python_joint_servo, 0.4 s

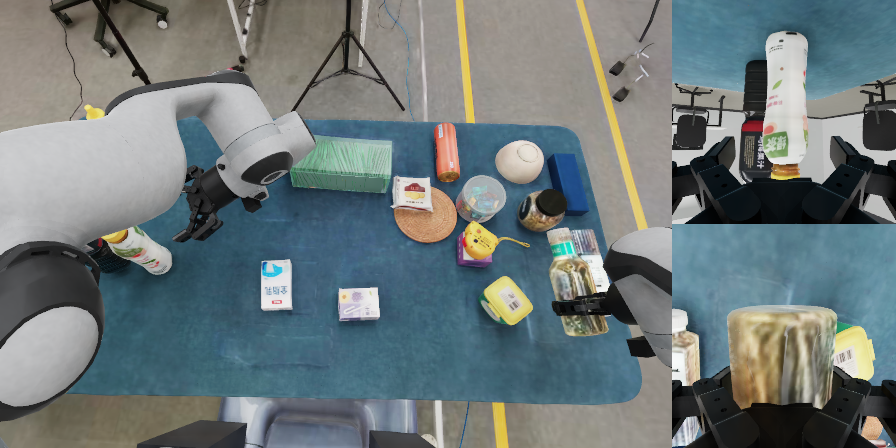R joints -12 5 -28 -141 26 141 62, 378 -516 124, 11 21 -97, -23 95 18, 64. L joints 2 38 -23 -101 50 74 -22, 490 281 163, -43 81 -40, -88 -47 -1, 84. Camera 230 -57 839, 37 1 -93, 6 -100 1
right.servo_j([-0.205, 0.094, -0.482, -2.470, 0.450, 2.454, 1.087])
right.gripper.move(0.064)
left.servo_j([0.038, 0.656, -0.400, -1.755, 0.871, 1.291, -0.392])
left.gripper.move(0.084)

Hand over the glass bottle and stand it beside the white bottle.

right.servo_j([-0.190, -0.021, -0.424, -2.421, 0.802, 2.059, 0.632])
right.gripper.move(0.023)
left.servo_j([0.179, 0.159, -0.519, -1.971, 0.530, 1.598, 0.012])
left.gripper.move(0.085)
